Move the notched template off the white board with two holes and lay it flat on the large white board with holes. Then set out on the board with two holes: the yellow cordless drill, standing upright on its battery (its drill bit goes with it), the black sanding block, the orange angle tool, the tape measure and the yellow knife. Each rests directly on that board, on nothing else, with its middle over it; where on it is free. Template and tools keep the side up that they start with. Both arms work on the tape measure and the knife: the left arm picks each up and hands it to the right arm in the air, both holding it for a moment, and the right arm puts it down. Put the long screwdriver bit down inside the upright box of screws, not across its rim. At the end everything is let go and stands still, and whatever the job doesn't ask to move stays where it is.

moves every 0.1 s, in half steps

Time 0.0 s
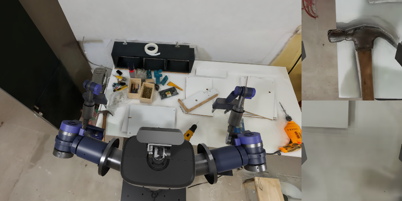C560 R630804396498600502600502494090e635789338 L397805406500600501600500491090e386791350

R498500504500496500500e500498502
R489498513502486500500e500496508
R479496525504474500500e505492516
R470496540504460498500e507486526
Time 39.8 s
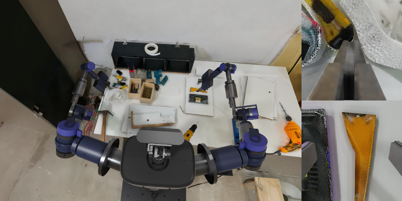C560 R598811458466594507519499598070e643762371 L411821456549587493485500401000e366765376

L500502494
L500502494
L500500494
L502500494
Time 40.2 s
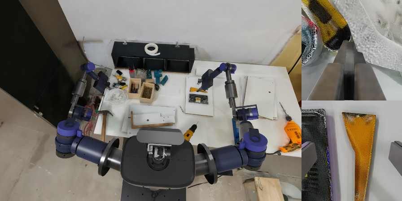C560 R598811458466594507519499598070e643762371 L411821455549587493485500401000e366766375

L500500494
L500500494
L500500494
L500502494
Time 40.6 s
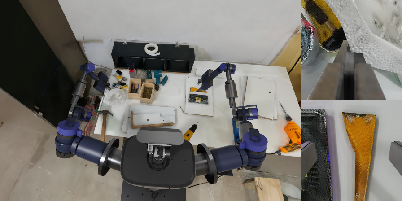C560 R598811458466594507519499598070e643762371 L411821454549587493485500401000e365767374

hold
L500500496
L502500496
L500500496
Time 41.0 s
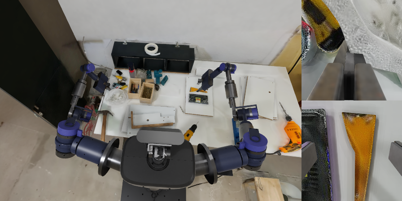C560 R598811458466594507519499598070e643762371 L411821453549587493485500401000e365767374

L500500494
L502500494
L500500494
L500500494
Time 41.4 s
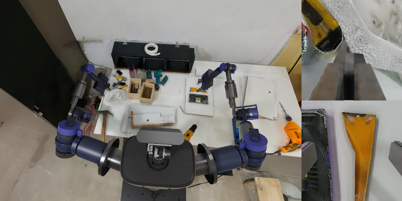C560 R598811458466594507519499598070e643762371 L411821452549587493485500401000e365768373

L500500494
L500500494
L500500494
L502500494
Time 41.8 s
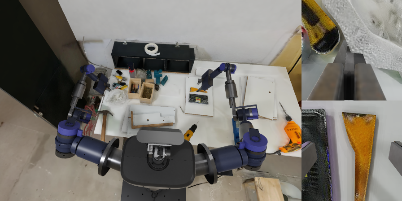C560 R598811458466594507519499598070e643762371 L411821451549587493485500401000e364768372

L502500496
L500500496
L500502494
L500502494
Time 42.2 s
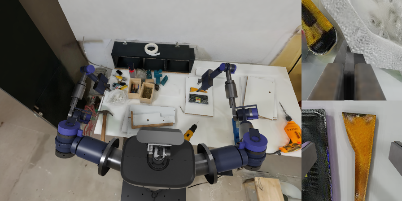C560 R598811458466594507519499598070e643762371 L411821450549587493485500401000e364769371

L500500494
L500498494
L500500494
L502500494
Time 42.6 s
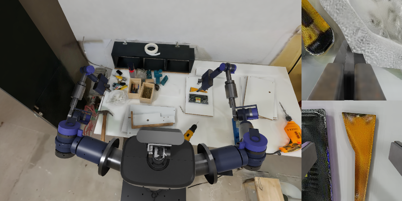C560 R598811458466594507519499598070e643762371 L411821449549587493485500401000e363770371

L502500494
L500500494
L500502494
L500502496
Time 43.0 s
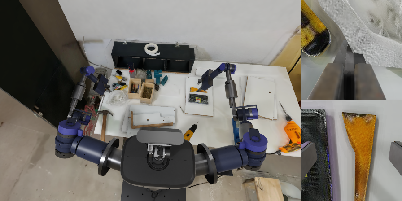C560 R598811458466594507519499598070e643762371 L411821448549587492485500401000e363770370

hold
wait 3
L502500494
L504500492
L505500490
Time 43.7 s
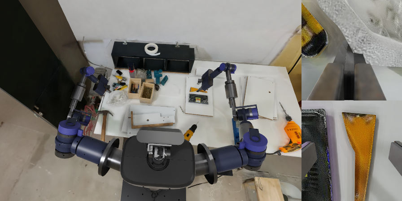C560 R598811458466594507519499598070e643762371 L412821447549587493485500401000e363771369

L504500492
L504500492
L504500492
L502500494
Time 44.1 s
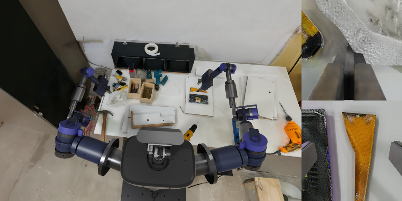C560 R598811458466594507519499598070e643762371 L412821446549587493485500401000e362772367

L502500496
L502500496
L502502494
L504500494
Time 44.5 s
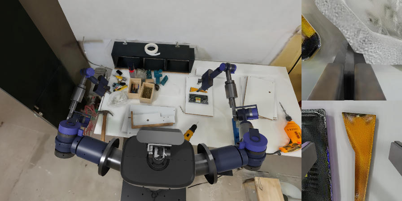C560 R598811458466594507519499598070e643762371 L412821445549587493485500401000e362772367

L504500496
L502500496
L502500496
L502500496
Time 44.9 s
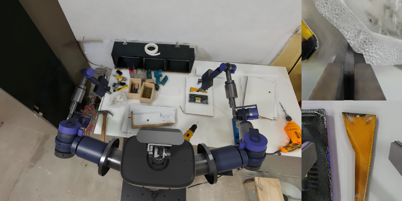C560 R598811458466594507519499598070e643762371 L413821444549587493485500401000e362773366

L502500496
L502500494
L502500496
L502500496
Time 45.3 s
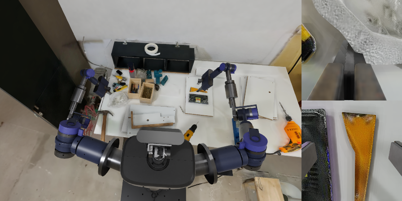C560 R598811458466594507519499598070e643762371 L413821443549587493485500401000e362773365

L502500496
hold
hold
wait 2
L497498510
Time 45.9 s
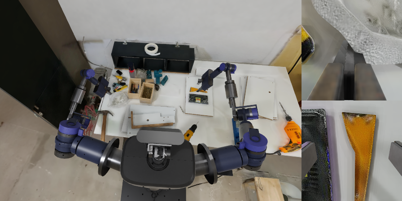C560 R598811458466594507519499598070e643762371 L413821442549587492486499401000e362773366

L491494523500502500500
L491492527
L491490527502502500500
L489490527
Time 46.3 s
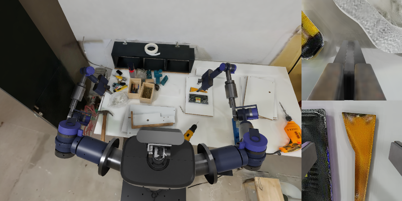C560 R598811458466594507519499598070e643762371 L412820447549587491484499401000e363770369

L489490527502504500500
L491490527
L495494516
L497496518502502500540
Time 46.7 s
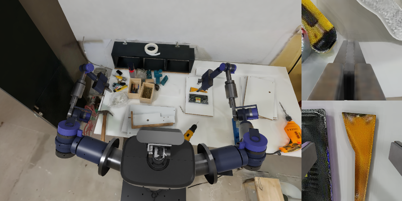C560 R598811458466594507519499598070e643762371 L410819451549587491482500402007e364767374

L495496524502502500540
L496492528500502500540
L496492528500502500534
L496490528502502500520
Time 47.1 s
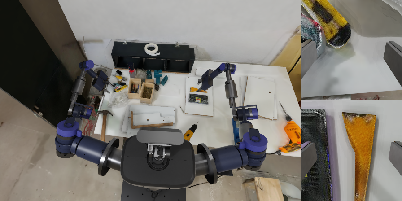C560 R598811458466594507519499598070e643762371 L409817456549587490480500402069e366763378

L498492528
L498494528502502500500
L497494524
L497494522
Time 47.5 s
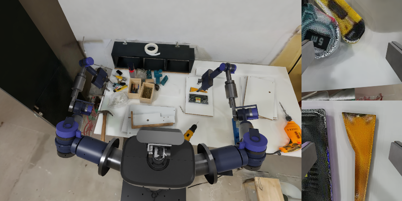C560 R598811458466594507519499598070e643762371 L408816462549587491479501402071e368758383

L499496520502502500500
L499498520
L499498518
L501498516500502500500
